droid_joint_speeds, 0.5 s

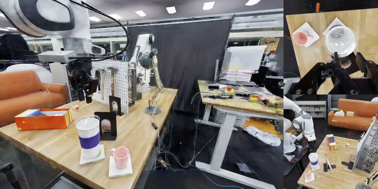R joints 4 -17 -14 -147 -4 131 -9, 418 -70 279, 0 1 -100, -1 100 1, 40. Camera 143 -470 444, 84 45 -31, 48 -88 3

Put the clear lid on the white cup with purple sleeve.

[-0.01, 0.00, 0.01, 0.00, 0.00, 0.00, 0.00, 0.54]
